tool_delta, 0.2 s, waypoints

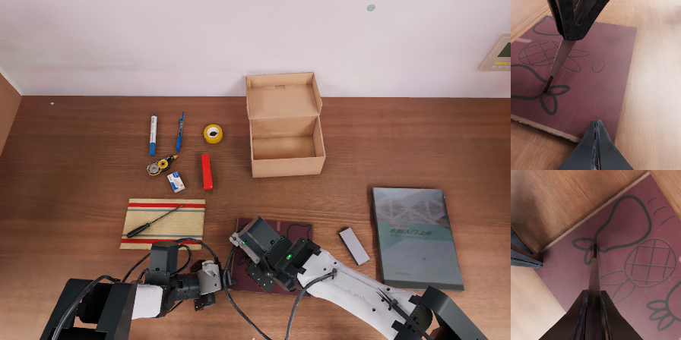R -4 853 201, -27 94 22, 65 2 76, 11. L -74 901 166, 84 51 18, 20 1 -98, 0. Camera 921, -2 89 46, 100 2 0

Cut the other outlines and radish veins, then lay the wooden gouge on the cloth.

R510500508499499500489 L474514501500488492500
